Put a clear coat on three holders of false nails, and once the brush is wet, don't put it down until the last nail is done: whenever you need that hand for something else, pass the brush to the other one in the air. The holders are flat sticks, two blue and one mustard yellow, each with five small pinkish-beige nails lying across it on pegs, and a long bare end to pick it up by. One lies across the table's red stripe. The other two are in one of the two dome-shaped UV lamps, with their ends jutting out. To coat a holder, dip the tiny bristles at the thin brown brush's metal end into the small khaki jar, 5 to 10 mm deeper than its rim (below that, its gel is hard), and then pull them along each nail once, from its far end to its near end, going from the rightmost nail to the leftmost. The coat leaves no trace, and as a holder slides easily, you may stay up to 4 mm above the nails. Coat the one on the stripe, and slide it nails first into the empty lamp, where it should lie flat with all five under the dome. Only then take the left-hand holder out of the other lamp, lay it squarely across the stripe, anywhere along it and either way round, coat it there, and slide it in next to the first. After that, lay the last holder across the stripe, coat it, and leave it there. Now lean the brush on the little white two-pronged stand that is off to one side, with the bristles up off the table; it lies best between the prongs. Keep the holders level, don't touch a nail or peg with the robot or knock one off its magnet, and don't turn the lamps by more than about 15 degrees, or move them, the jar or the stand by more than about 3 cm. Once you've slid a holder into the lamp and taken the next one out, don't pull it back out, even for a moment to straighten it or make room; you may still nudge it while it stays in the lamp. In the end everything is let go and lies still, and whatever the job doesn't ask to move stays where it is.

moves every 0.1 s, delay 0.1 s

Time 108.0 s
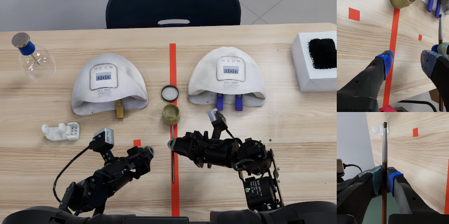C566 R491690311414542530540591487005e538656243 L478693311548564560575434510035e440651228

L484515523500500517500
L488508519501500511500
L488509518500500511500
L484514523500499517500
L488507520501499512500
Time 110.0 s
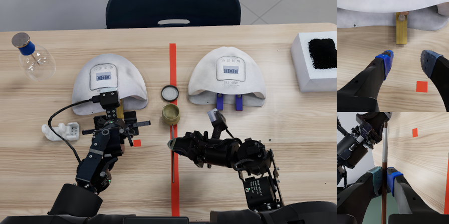C566 R491691311415542530540591487005e538656243 L458708339495579561599498511035e444656257

L499502504
L501501502
hold
L501499502
L502499501
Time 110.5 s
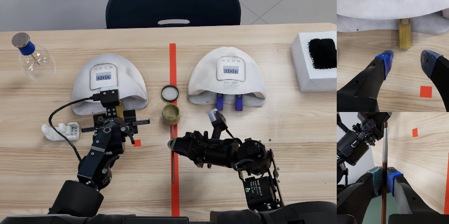C566 R491691311415542530540591487005e538656243 L457709340493579561599500511035e444656258

L502499501
hold
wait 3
L499507507
L497514513
L496516513
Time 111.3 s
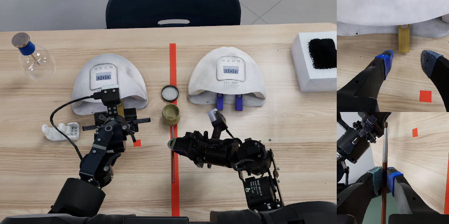C566 R491691311415542530540591487005e538656243 L458711343493578562599501511035e445656260

L496516510498499500500
L497513507
L499510503
L499506500499499499464
L499502500500499499464
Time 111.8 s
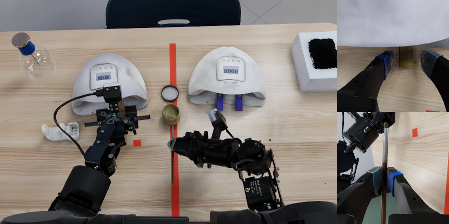C566 R491691311415542530540591487005e538656243 L457716346492579561599502511028e448655265

L499500501500499499479
L499500500500499499483
L499500500500499499483
L500500500500499499483
R499504511492502497497 L501494496
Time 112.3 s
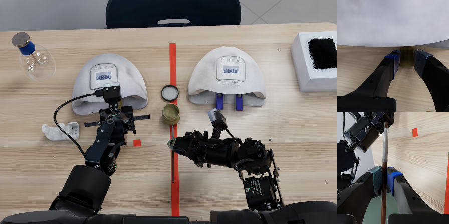C566 R491691311415542530540591487005e538656244 L456716346492579561599501512017e448655265

R498508522485503494497 L501489491
R496505527486502495497 L501490479
R494505522487501496497 L501496468
R495506517488501496497 L503499465
R495505517489501496497 L504498466
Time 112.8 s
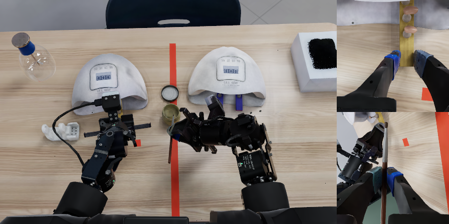C566 R491694322421557522547580463005e536655257 L458714335492579561599499513017e445656255

R495506518488501496497 L504498466
R495506517488501496497 L504499466
R496507514491501497497 L504499466500503501490
R496510510492501498497e500492521 L505498466501505501490
R497508505494501499497e502494514 L504499475501504501490e503496474
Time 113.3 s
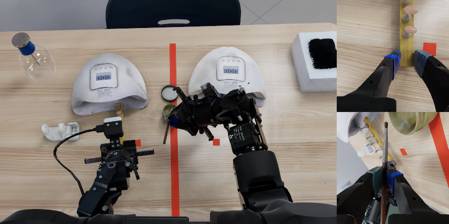C566 R489697330424564514550570450005e535653269 L460713319493579561599500511017e442656242

R500510501 L505499488500509501490e500497485
R501513500 L506499495500515500490
R499509499 L505499496501519501490
R498502500 L506501494500519501490
R497498500 L509501493500519500490
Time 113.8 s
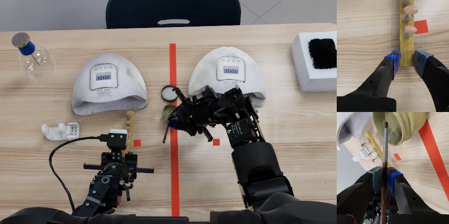C566 R490702330426566512551567447005e535651273 L463714313509579561599501485017e438653236

R497498500 L508500494500519500490
R497499500 L508500494500520500490
R497499499 L508500495500520500490
L506501495500519501490
L506502494500519501490
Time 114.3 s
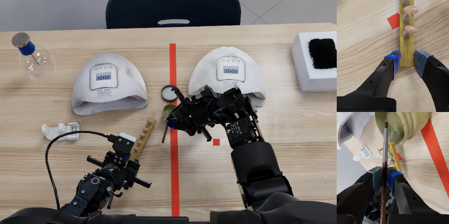C566 R489702330425566512551568447005e534651273 L468714311528579555589500455017e431651238

L506502494500519501490
L506502495500519501490
L506502495500519501490
L505503494500519501490
L505503494500520501490
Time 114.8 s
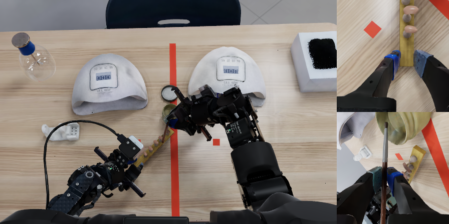C566 R489702331425565512551568447005e534651273 L473714308547578541566499425017e426649244

L504503494500520501490
L504502495500519501490
L504503494500519501490
L505503494500519501490
L504503494500519501490
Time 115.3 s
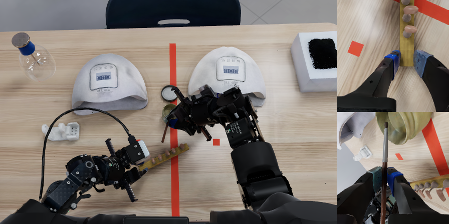C566 R489702331425565512551568447005e534651273 L477715305558578524539499408017e424648251

L501502497500511501490e492492518
L501502497500509501490e492491519
L502503494500514502490
L502502495500512501490
L502502496500512501490
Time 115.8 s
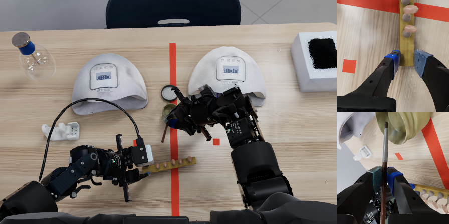C566 R489702330425565512551568447005e534651273 L479715303561578510517500401017e422645260

L505502494499515500490e501493522
L505502496500512500490e500492522
L500502498500505501490
L498502499
L498501500
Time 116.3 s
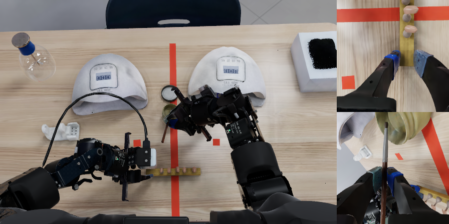C566 R489702330425565512551568447005e534651273 L481716302562578500499500400017e423643266

L498501500
L498501499
L498501500
L498501500
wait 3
L500502500
L500504500501500501490
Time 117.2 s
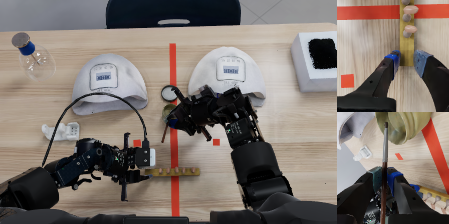C566 R489702330425565512551568447005e534651273 L480716302562579500500500400017e423643266

L500506500
L502506499
L502505498500501500515e501498505
L502502499501500500515e499497505
L501500499500500500512
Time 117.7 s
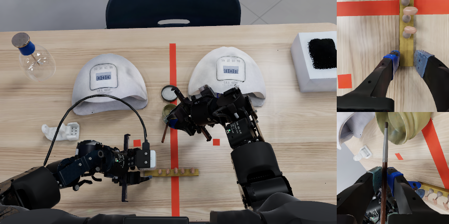C566 R489702330425565512551568447005e534651273 L480718302561579501500501400030e423643267

hold
hold
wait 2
R500503500
R500506499
R500507499
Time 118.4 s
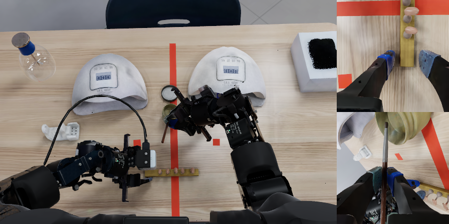C566 R489703330425565512551568447005e534651273 L480718302561579501500501400031e423643268

R500506500
R500503501
hold
R500499502
R500499502
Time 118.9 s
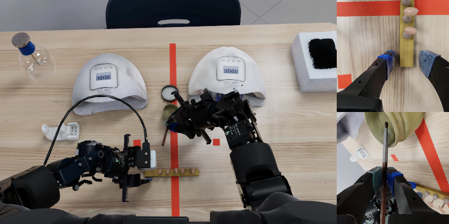C566 R489705329425566511551567447005e534651273 L480718302561579501500501400031e423643268

R500487501
R500475500
R508481487502496500497
R517497473501494500497
R517506470499495500497
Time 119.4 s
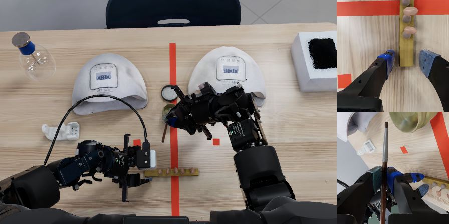C566 R491698326424564509552569450005e537653268 L480718302561579501500501400031e423643268

R515505471500494501497
R516503470501493501497
R519507467499494500497
R518507466499494501497
R518505468500494501497
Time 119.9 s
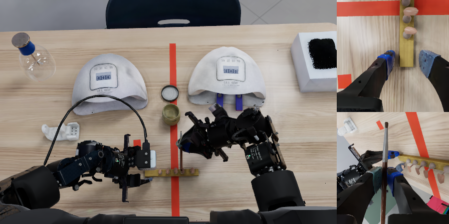C566 R497700312422563501556570455005e544654259 L480718302561579501500501400031e423643268

R517505470500495501497
R512503481500497500497
R510503484499497500497
R508502484500497500497
R509504483500498500497
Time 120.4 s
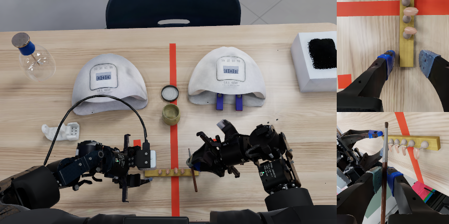C566 R503701301421561496557571459005e548654251 L480718302561579501500501400031e423643268

R507503485500498500497
R507503489
R505502493499499500497
R503502493
R501503493
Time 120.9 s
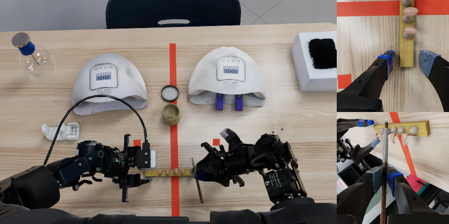C566 R505702295420560493558572461005e550654247 L480718302561579501500501400031e423643268

R501504492
R500504493
R500503494
R501502496
hold
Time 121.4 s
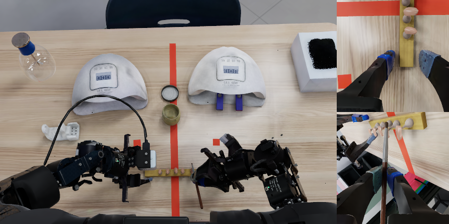C566 R504704293421560493558571460005e550653245 L480718302561579501500501400031e422643268

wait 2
R502503499 L498486500
R502506499 L496473500
R502506496 L496472501498495496500
R501503494 L497478501495490494500
R500501492 L496486499492487493500
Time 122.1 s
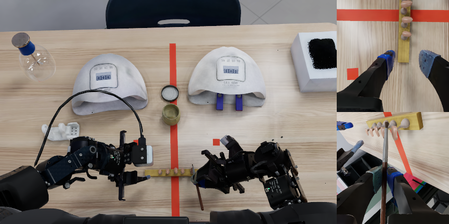C566 R505705292421560493558572461005e550653245 L479710301563578501504498400031e418639266

R501500493 L496490498491486492500e491492496
R501500493 L496491498490485492500e491491496
R501500493 L495491496490486493500
R502500492 L496491498491485492500
R502500493 L496492497491485492500
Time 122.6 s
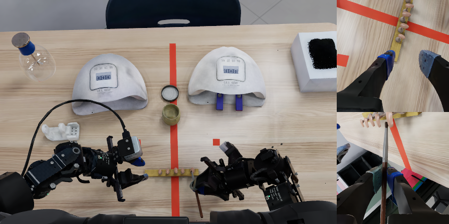C566 R504705288420560493558572460005e550653241 L478704299573568505527478406031e414636263

R502500493 L496491499491484492500
R502500493 L496490499491484492500
R498496498 L495490499491485492500
R495490503 L496490499491485492500
R487493513 L496490500491485492500
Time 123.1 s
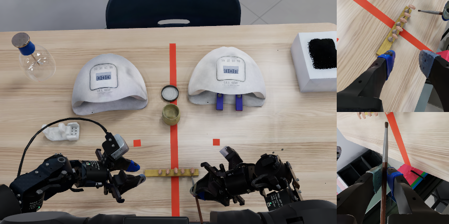C566 R504704285421560493558571460005e550653239 L476700297580559514545457422031e411633257

R482499520 L496490499491485492500
R485504518 L495490499491484492500
R493510512 L495490498491485492500
R499509501 L495491498490485493500
R499504494 L495491500490485493500
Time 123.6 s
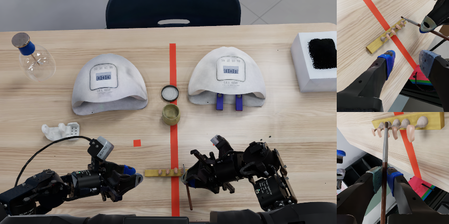C566 R499705292421561494558571460005e547654245 L475695295583550526555437445031e408630253

R499501492 L496490499491485492500
R500500491 L495490499491484492500
R500500492 L495491498491485492500
R501500491 L495491499491485493500
R501500492 L495491499491485493500
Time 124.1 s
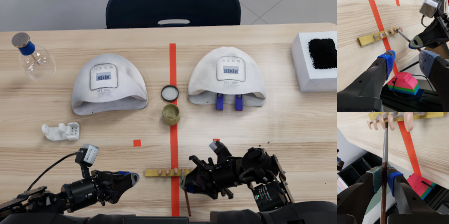C566 R498705288420560493557572460005e547654242 L472690294580544540556421475031e409629244

R502501493 L496490500491484492500
R502501493 L493490500490482491500
R502501493 L490490500489481491500e557525433
R499495498 L489490500489481492500
R495490503 L491490500491482492500
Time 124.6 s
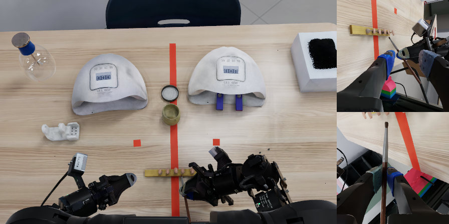C566 R497704285420560493557572460005e547654240 L471686292575541553546411504031e424637220

R493493514 L494493501495489496500
R491499521 L497497502498495499500
R492505520 L497499502e518507498
R495510511 L498501501e522509497
R498509500 L497500503
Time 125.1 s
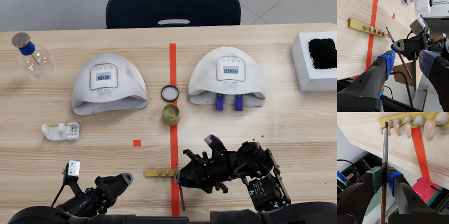C566 R495704292420560494557572461005e545655244 L471684291572540557540409513031e437640213

R499504494 L497501502
R499501492 L498501500
R500500491 Le521508500
R500500492 Le524509500
R500500492 L499499502
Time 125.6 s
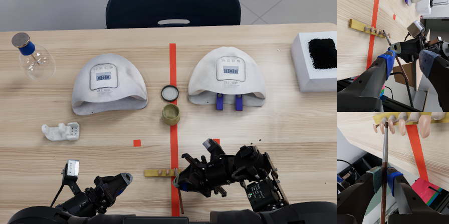C566 R494705290420560493557572460005e545655243 L470684292571540558540409513031e442642213

R501501492
R502501492
R502501491 Le515505502
R502501492 Le516506502
R498496498
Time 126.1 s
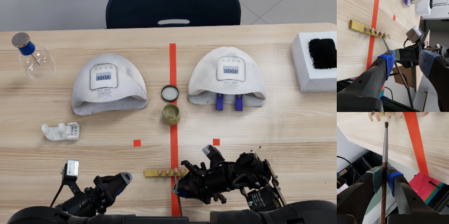C566 R493705286420560493557572460005e545654240 L470684292571540558541410513031e445643213

R495491503
R489493512
R484498519
R487504518
R494510511
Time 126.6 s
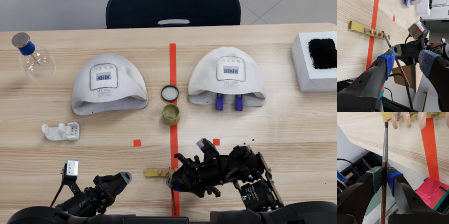C566 R489703291420560494557572461005e543655243 L470684292571540558541410513031e447644213

R499509501
R499504494 Le506503502
R499501491 Le506503502
R499500490
R500499491
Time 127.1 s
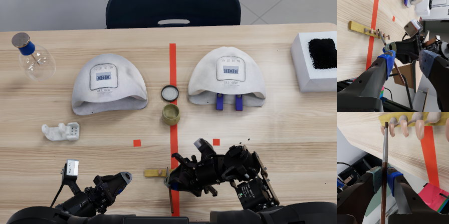C566 R488705290420560494557572460005e542655244 L470684292571540558540410513031e449644213

R500500492
R501501491
R502501492
R502502491
R502502492
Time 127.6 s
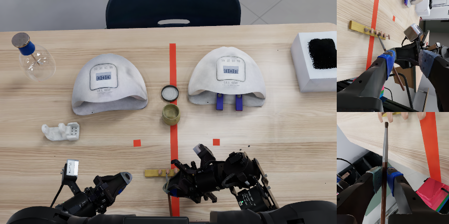C566 R488705286420560494557572460005e542655241 L470684292571540558541410513031e449644213

R498496497
R495490503
R490493513
R488499521
R490505518
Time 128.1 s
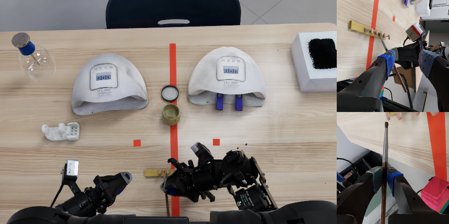C566 R485703290420560494557572461005e541655242 L470684292571540558541410513031e449644213

R495511511
R498509500
R499504494
R499501491
R500500490
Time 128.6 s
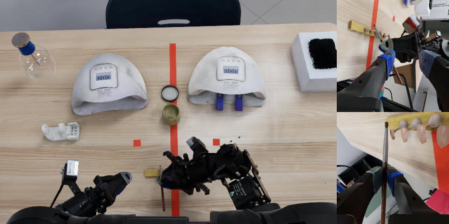C566 R484706291420560494557571460005e539656245 L470684292571540558541410513031e449644213

R500499492
R501500492
R501501491
R501502491
R501502491
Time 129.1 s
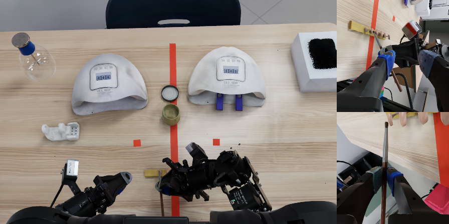C566 R483705287420560494557572460005e540655242 L470684292571540558541410513031e449644213

R502502491
R501497493
R501494496
R501493498
R501494497
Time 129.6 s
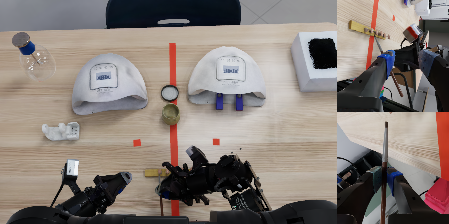C566 R483703286420560494557572460005e540655239 L470684292571540558541410513031e449644213

R501494497
R501493497
R501496497
R501499497
R502501497
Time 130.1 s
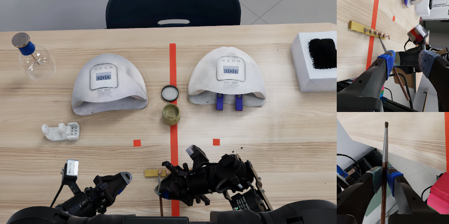C566 R483700285420560494557572461005e541655238 L470684292571540558541410513031e449644213

R502502498
R501501498
R501501499
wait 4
R506487504502501500497
R512474509505502501497
R509479509505501502497
R506490519508504503497
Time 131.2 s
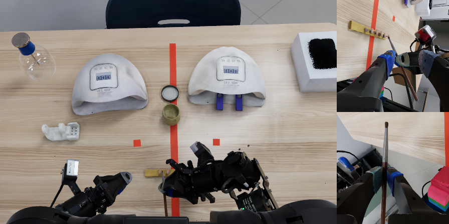C566 R487694286420560497557574464005e543654237 L470684292571540558541410513031e449645213

R506494531513507505497
R506495527511506504497
R504495524509505504497 L515500500
R503494526511505505497 L528500500
R504494528511506505497 L534497500
